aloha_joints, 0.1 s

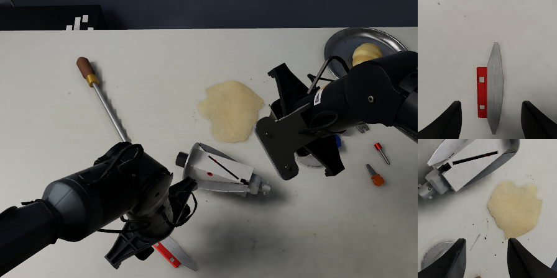R joints 36 96 -72 10 47 -102, 347 -92 169, 34 27 -90, 76 48 43, 34. L joints -33 99 -57 -4 52 -85, 219 100 61, -2 -1 -100, 73 -69 -1, 52. Camera 66 22 640, 49 -1 -87, -1 -100 0
[-0.572, 1.732, -0.991, -0.063, 0.913, -1.484, 0.52, 0.626, 1.681, -1.256, 0.183, 0.820, -1.783, 0.34]

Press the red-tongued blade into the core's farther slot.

[-0.588, 1.718, -0.982, -0.018, 0.915, -1.544, 0.53, 0.626, 1.681, -1.256, 0.183, 0.820, -1.783, 0.34]
